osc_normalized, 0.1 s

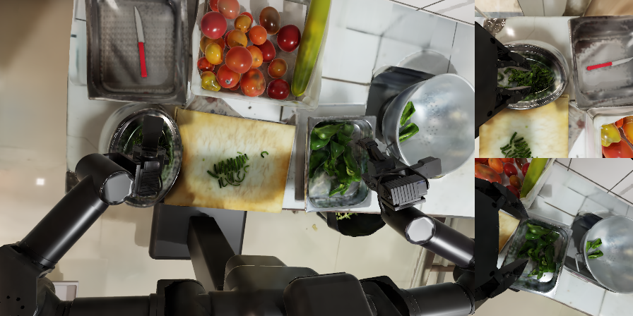R 360 -290 336, 21 -13 -97, -89 -44 -13, 103. L 296 342 208, 14 -1 -99, -4 -100 0, 43. Camera 385 339 1195, -8 -26 -96, 14 -96 25

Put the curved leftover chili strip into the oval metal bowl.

[0.000, 0.000, 0.000, 0.000, 0.000, 0.000, -1.00, -0.002, -0.003, -0.001, 0.000, 0.000, 0.000, 0.20]
